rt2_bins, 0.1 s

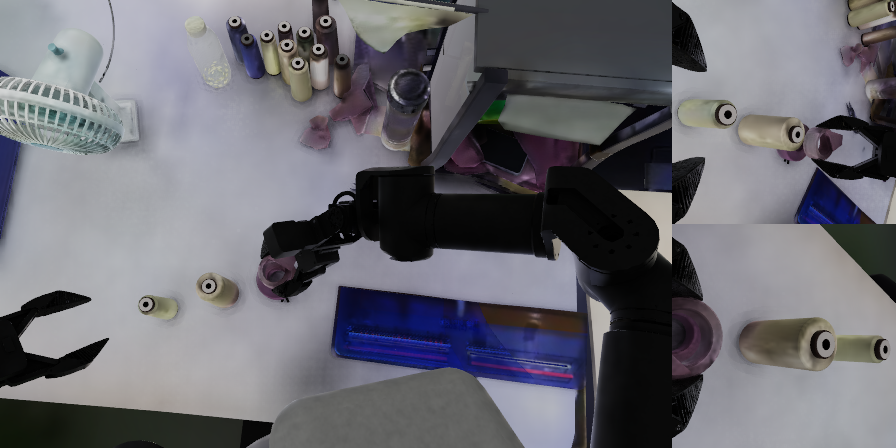R 308 173 84, -27 61 -74, 91 42 1, 60. L 195 430 182, 44 -63 -64, -82 -57 0, 69. Camera 182 38 980, 25 2 -97, 8 -100 0

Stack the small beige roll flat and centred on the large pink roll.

0 128 128 124 128 128 128 204 128 128 128 128 128 128 61
